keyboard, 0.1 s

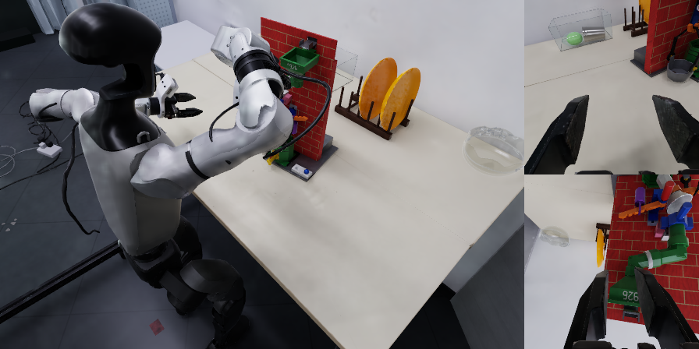R 45 383 638, 57 69 45, -69 11 71, 23. L -193 562 831, 85 26 46, 44 14 -89, 60. Camera 683, 0 72 70, 100 0 0

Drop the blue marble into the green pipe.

R> d8 f24 w1 k2 j3
